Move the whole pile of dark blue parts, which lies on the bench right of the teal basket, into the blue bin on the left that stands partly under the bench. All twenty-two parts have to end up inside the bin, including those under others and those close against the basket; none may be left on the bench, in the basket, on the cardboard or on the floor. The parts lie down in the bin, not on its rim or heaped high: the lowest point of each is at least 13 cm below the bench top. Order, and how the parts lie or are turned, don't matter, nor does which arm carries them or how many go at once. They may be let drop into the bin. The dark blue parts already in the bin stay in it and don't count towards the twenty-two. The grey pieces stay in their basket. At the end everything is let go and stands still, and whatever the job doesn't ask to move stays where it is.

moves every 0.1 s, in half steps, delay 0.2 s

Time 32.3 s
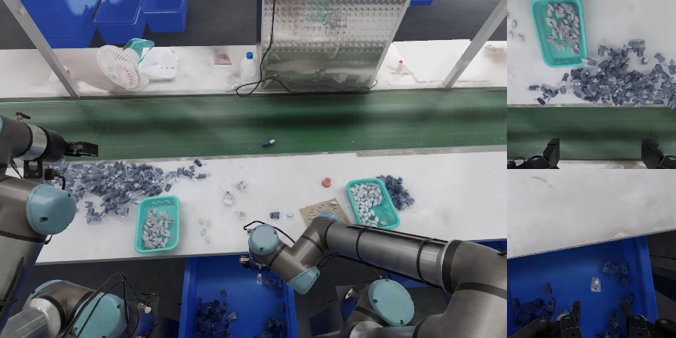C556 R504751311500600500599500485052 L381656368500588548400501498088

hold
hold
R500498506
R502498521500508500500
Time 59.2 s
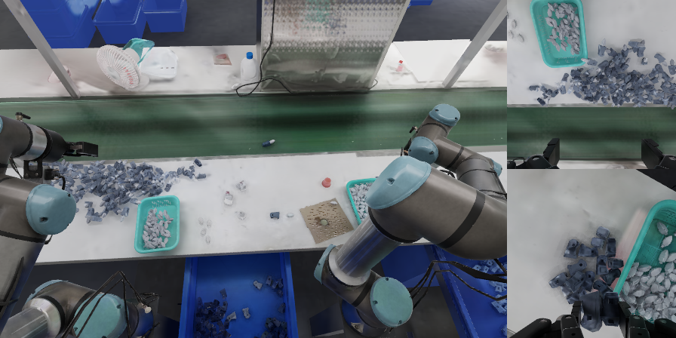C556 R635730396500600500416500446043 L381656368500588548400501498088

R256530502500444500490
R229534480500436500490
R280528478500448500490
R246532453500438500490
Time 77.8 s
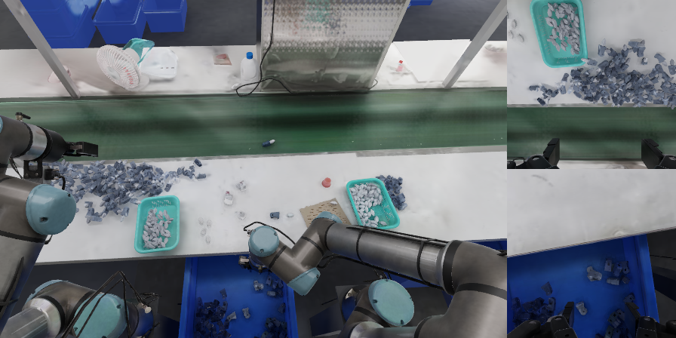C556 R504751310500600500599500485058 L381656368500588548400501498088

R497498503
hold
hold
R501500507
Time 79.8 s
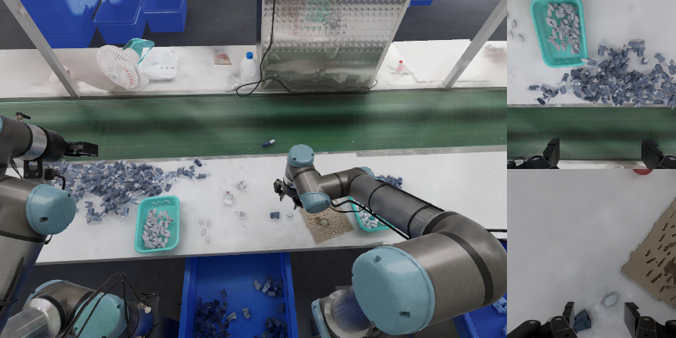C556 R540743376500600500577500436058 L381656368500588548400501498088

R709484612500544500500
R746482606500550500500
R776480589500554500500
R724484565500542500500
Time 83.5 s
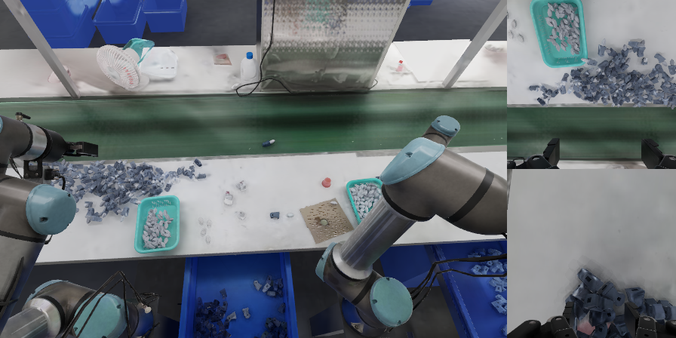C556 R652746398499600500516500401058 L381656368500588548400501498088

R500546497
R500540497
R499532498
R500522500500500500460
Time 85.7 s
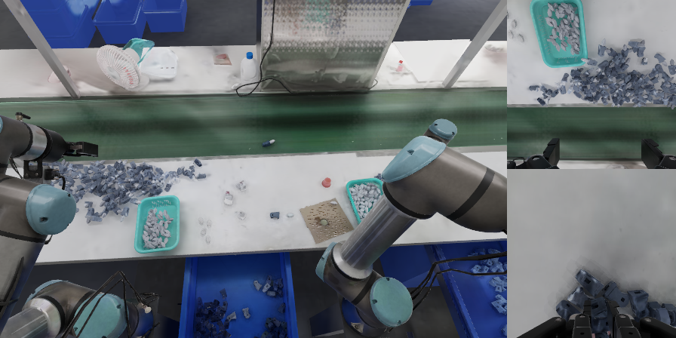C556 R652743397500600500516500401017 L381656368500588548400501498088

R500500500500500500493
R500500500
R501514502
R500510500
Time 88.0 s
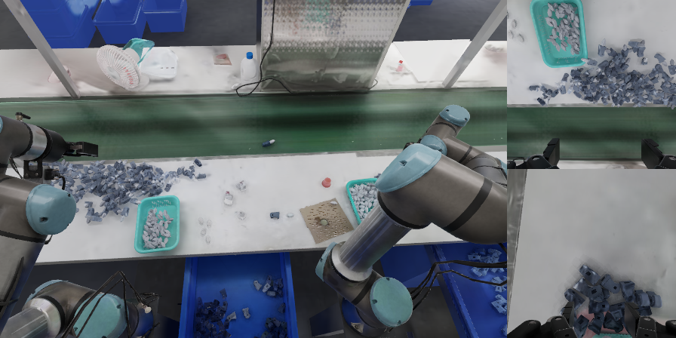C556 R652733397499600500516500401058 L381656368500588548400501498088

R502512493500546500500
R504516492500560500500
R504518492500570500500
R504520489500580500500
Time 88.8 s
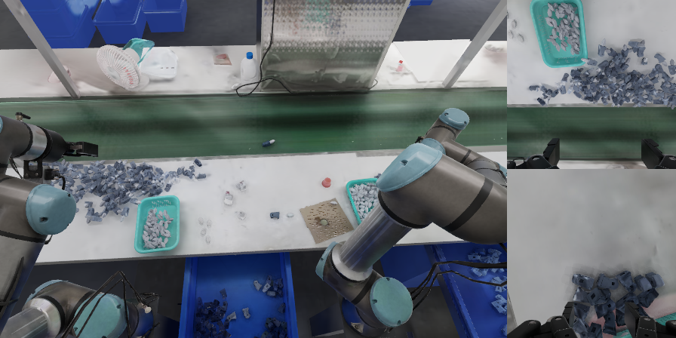C556 R652736396500600500468500405058 L381656368500588548400501498088

R504522486498594501500
R502522487500592500500
R502520487500586500500
R502518490500578500500
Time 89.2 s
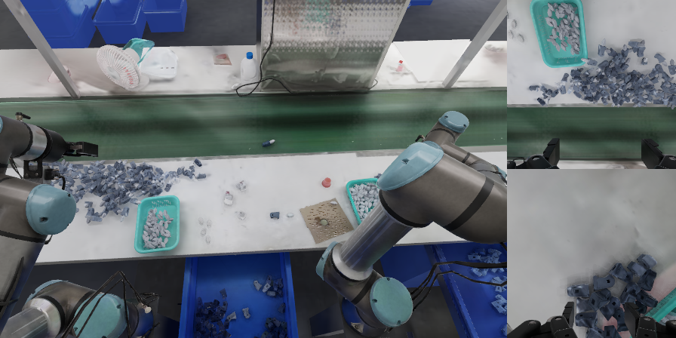C556 R653738395500600500434500425058 L381656368500588548400501498088

R502516490500568500500
R502514493498554501500
R502512493498540501500
R500510494498526501500
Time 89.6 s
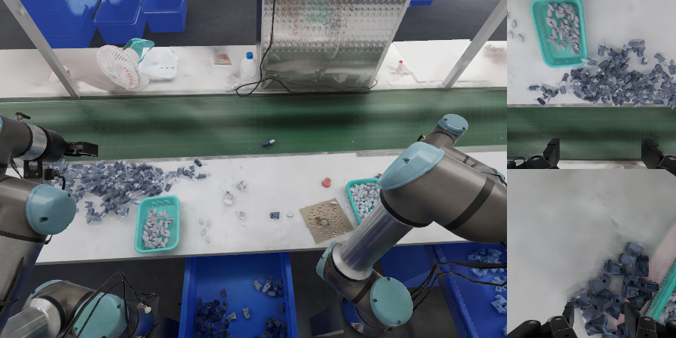C556 R653740394500600501414500449058 L381656368500588548400501498088

R500508494498514501500
R500506497500508500500
R500506497
R500504497
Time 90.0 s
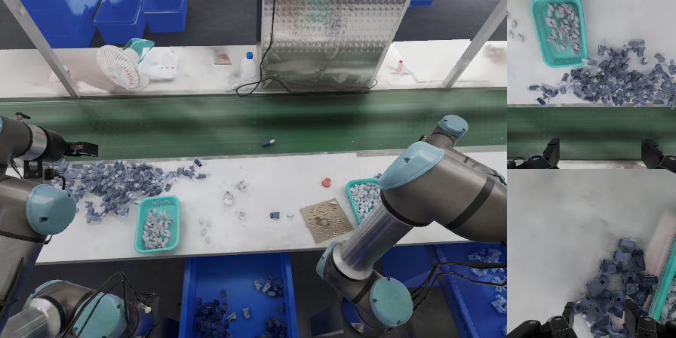C556 R653740394500600500409500458058 L381656368500588548400501498088

R500504497
hold
hold
hold
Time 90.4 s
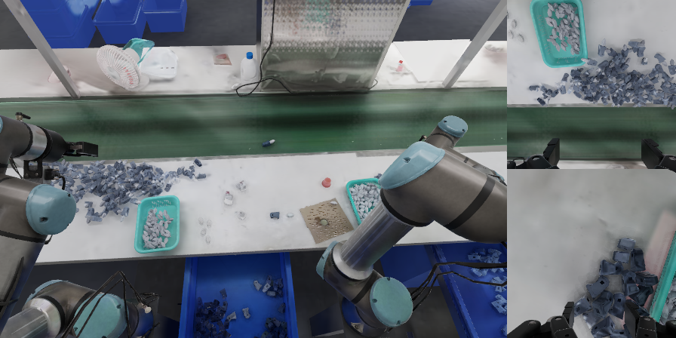C556 R653741393500600500409500459058 L381656368500588548400501498088

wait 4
R500498503500506500500
R500496503500516500500
R498494504500528500500
R498492507500540500500
R498492510500550500500
R498490510500560500500
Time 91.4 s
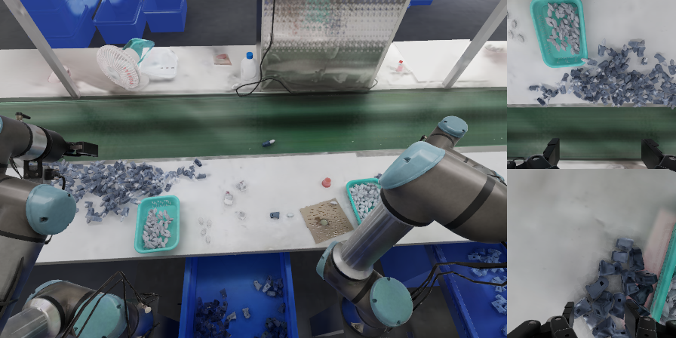C556 R653741393500600500406500466058 L381656368500588548400501498088

R496488511500568500500
R496488511500576500500
R498488513500580500500
R496486514500584500500
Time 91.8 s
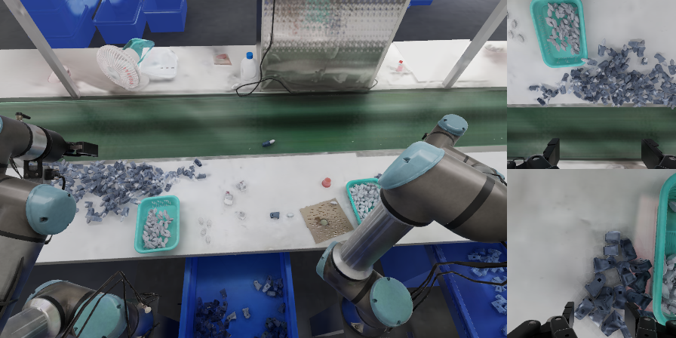C556 R653740394500600500400500491058 L381656368500588548400501498088

R496486514500586500500
R496486514500588500500
R495486512500586500500
R495486512500584500500
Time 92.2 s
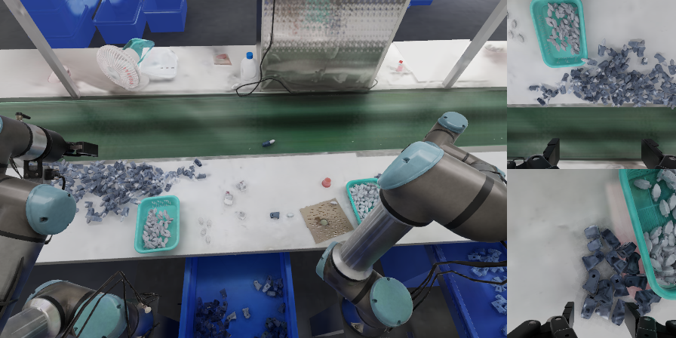C556 R653738396500600500403500526058 L381656368500588548400501498088

R496488511500580500500
R496488511500574500500
R496488511500566500500
R498490510500556500500
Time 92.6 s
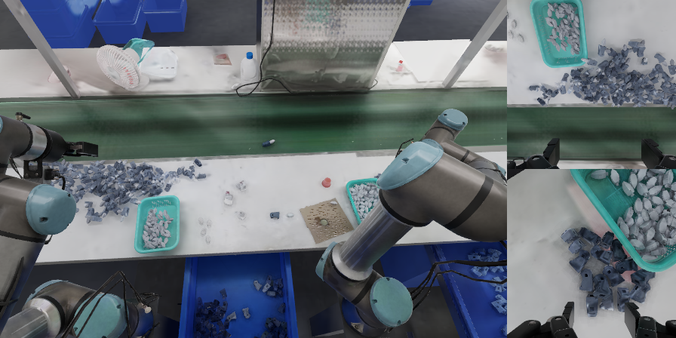C556 R652737397500600500418500557058 L381656368500588548400501498088

R496492508500546500500
R498494507500534500500
R498496504500522500500
R498498504500512500500
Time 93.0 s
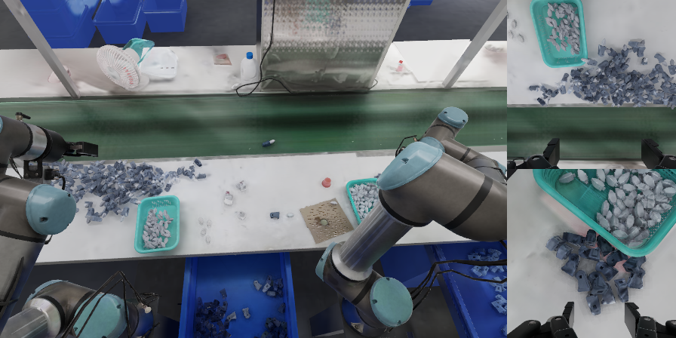C556 R652736398500600500433500574058 L381656368500588548400501498088

hold
hold
hold
hold
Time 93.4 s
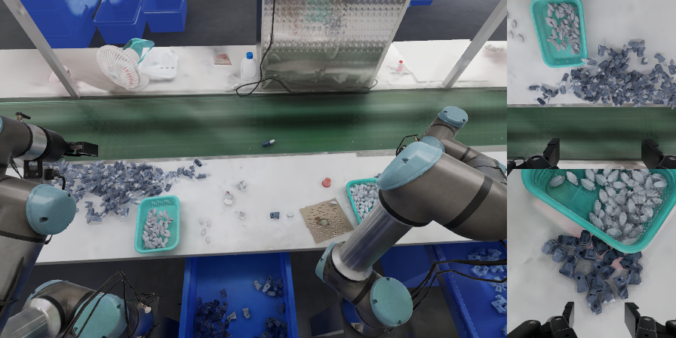C556 R652736398500600500437500577058 L381656368500588548400501498088

hold
hold
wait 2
R496508495500500500481
R494518492500500500481
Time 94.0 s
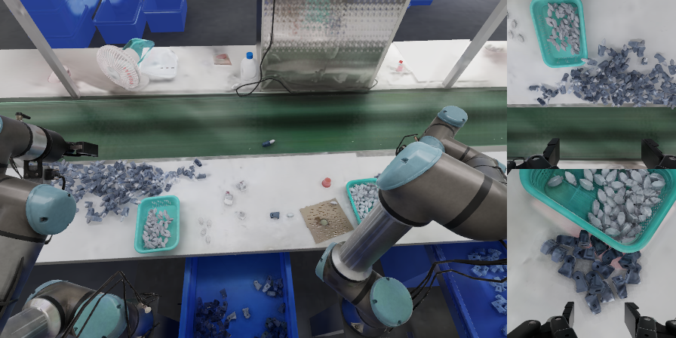C556 R652735398500600500437500577058 L381656368500588548400501498088

R489528491500500500481
R487534488
R487538488500500500495
R488542489
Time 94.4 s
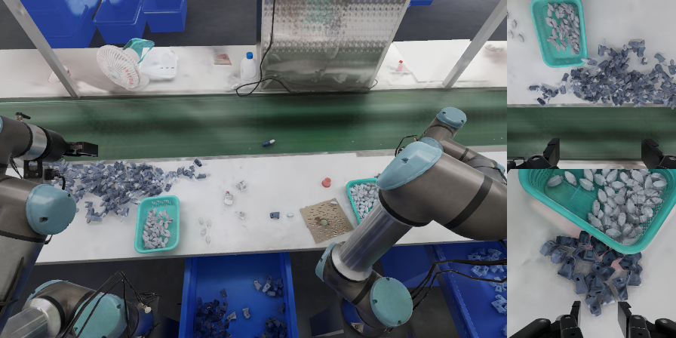C556 R651737398500600500437500577039 L381656368500588548400501498088

R489542491
R491544492
R493544495
R496546495
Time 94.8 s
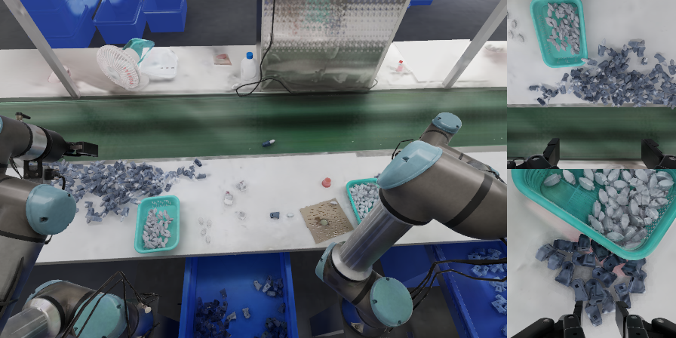C556 R650742396500600500437500577039 L381656368500588548400501498088

R497546497
R497546497
R497546497
R499544498
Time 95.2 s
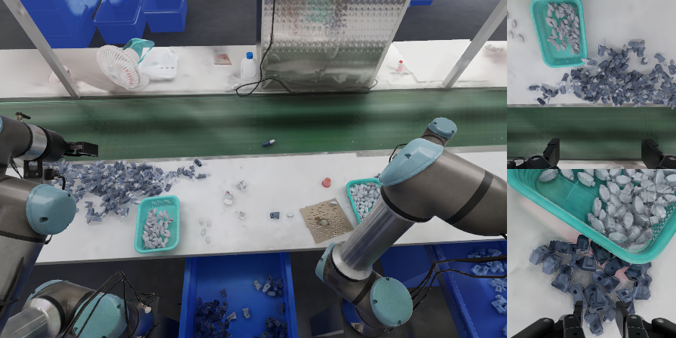C556 R649747396500600500437500577039 L381656368500588548400501498088

R499538498
R499532498
R499522498500500500462
R499514498500500500462
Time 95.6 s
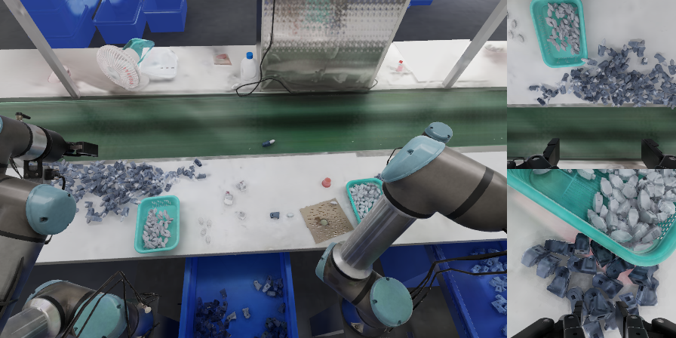C556 R649752396500600500437500577039 L381656368500588548400501498088

R499508498500500500462
R499504498
R499504498500500500473
R499504498498500501473
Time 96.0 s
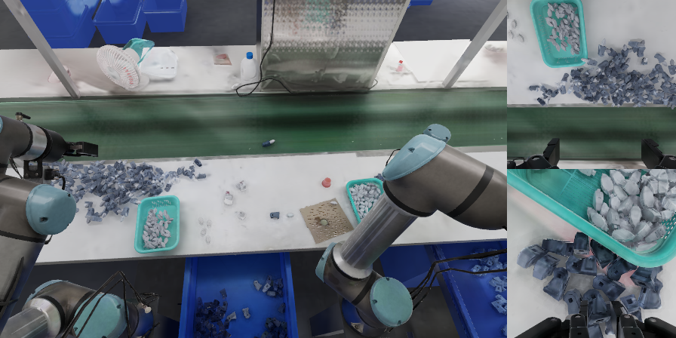C556 R649754396500600500437500577028 L381656368500588548400501498088

R499502498498500501473
hold
hold
hold
hold
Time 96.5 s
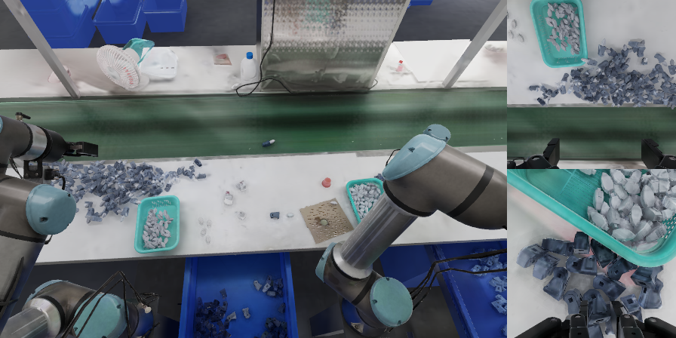C556 R650754396500600500437500577028 L381656368500588548400501498088

R499454498
R499408498
R499362498
R501326502
R500358500
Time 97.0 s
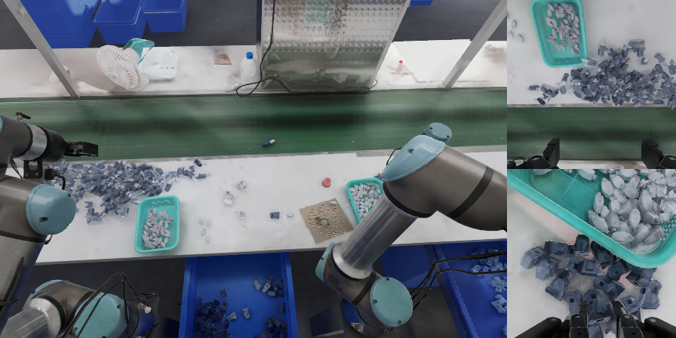C556 R649748396500600499437500577028 L381656368500588548400501498088

R508384506
R516412513
R516442513
R515462511
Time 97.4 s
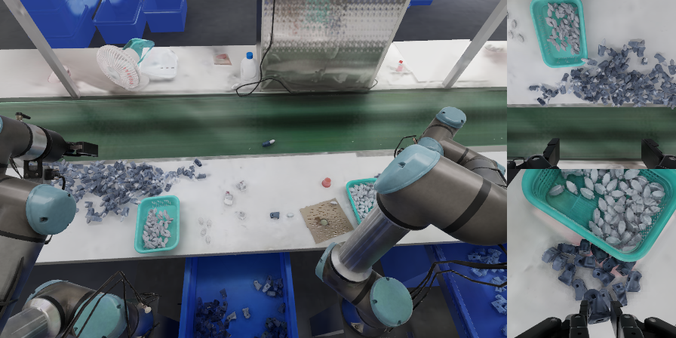C556 R650732396500600499437500577028 L381656368500588548400501498088

R511476507
R505484503
R504490502
R503492500
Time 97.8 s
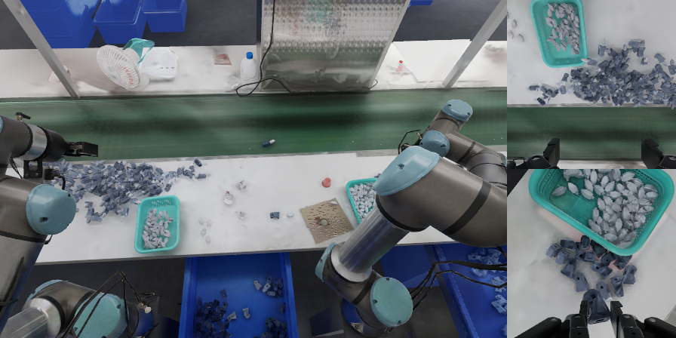C556 R651728398500600499437500577028 L381656368500588548400501498088

R503494500
R502494499
hold
hold
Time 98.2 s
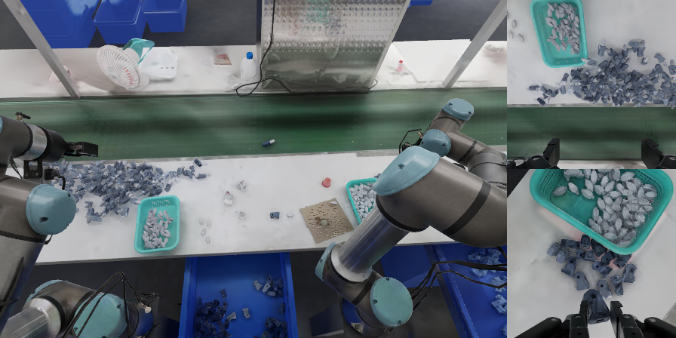C556 R651728398500600499437500577028 L381656368500588548400501498088

hold
hold
hold
hold
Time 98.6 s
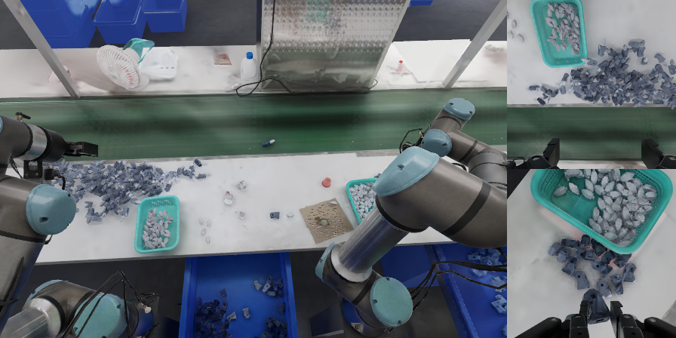C556 R651727397500600500437500577028 L381656368500588548400501498088

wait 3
R490504503500498500490
R465506511500490500490
R426510521500478500490
R377514531500462500490
R324520536500446500490
R273524535500430500490
R225530525500416500490
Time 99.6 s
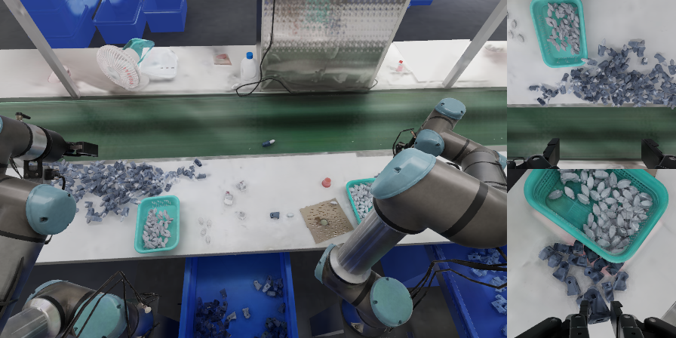C556 R641729400500600499429500570028 L381656368500588548400501498088

R276524514502430499490
R248528496502422499490
R223530472502412499490
R274524471500428500490
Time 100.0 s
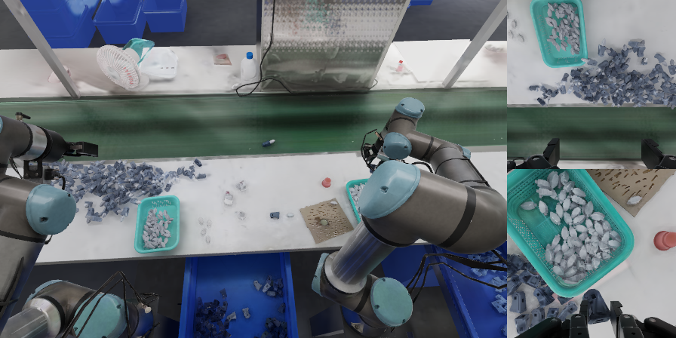C556 R612732403500600500411500545028 L381656368500588548400501498088

R242530445500414500490
R218534413500404500490
R272528422500422500490
R247532389500410500490
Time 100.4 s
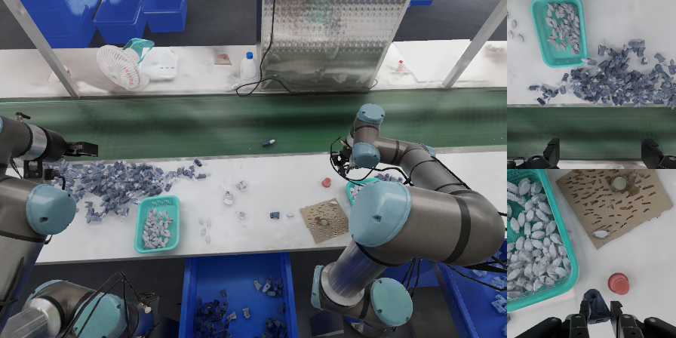C556 R582736399500600500401500513028 L381656368500588548400501498088

R317524411500432500490
R293528376500418500490
R277534338500406500490
R320528361500422500490
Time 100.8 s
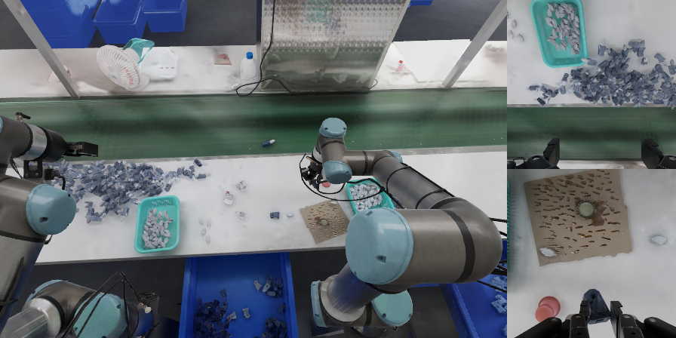C556 R554739388500600500402500479028 L381656368500588548400501498088

R311532325500410500490
R317534298500404500490
R360526333500422500490
R364530308500414500490
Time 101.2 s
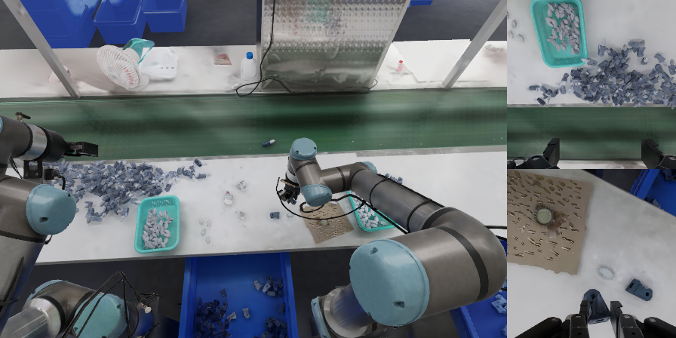C556 R530743369500600500416500445028 L381656368500588548400501498088

R378530294500412500490
R389534275500406500490
R405534269501406502490
R425532281501412502490
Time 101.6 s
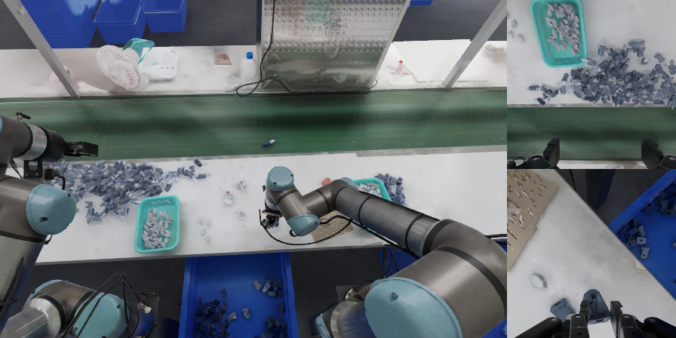C556 R514747345500600500441500419028 L381656368500588548400501498088

R447526307501424502490
R465522341500438500490
R479514385500454500490
R489510425500470500490
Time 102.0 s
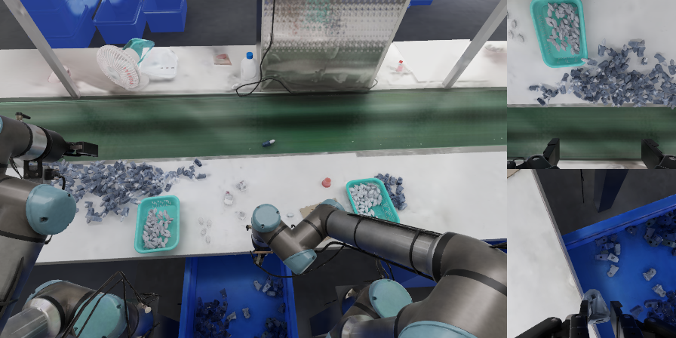C556 R505751320500600500473500404028 L381656368500588548400501498088

R494504458500482500490
R498502479500492500490
R499500490
R499500496
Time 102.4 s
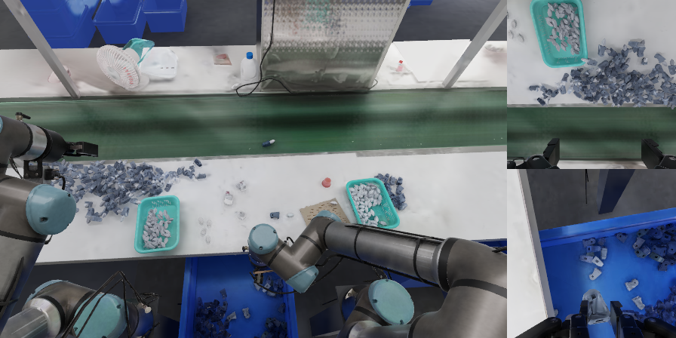C556 R504752311500600500485500401028 L381656368500588548400501498088

hold
hold
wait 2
R500494500500500500516
R500490500500500500516
